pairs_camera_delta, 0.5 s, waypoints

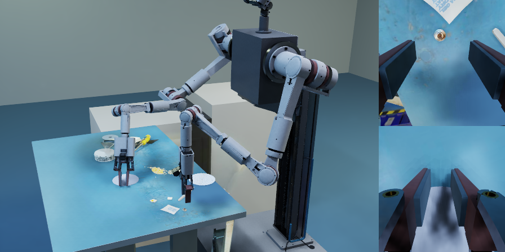R -277 238 1868, -1 99 -16, -100 -1 0, 21. L -12 266 1676, 0 94 34, -21 -33 92, 54. Camera 883, 0 -94 -34

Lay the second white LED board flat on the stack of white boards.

R: position x=-7 y=-40 z=+113 rotation rx=+3.0 ry=-6.7 rz=-2.3 grip=-1 | L: position x=+0 y=+0 z=+0 rotation rx=+0.0 ry=+0.0 rz=-0.1 grip=+1
